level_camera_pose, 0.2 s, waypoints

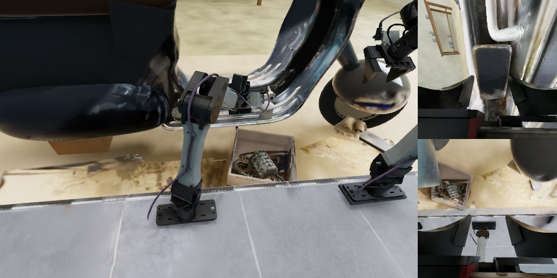R 609 355 676, -5 89 45, 99 0 11, 87. L 121 537 833, 30 46 84, 10 86 -51, 86. Camera 593, 0 70 72, 100 0 0
R652589419495589545599500511087 L530634458530546584510586449086

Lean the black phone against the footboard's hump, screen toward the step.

L529641456528551581509583445087
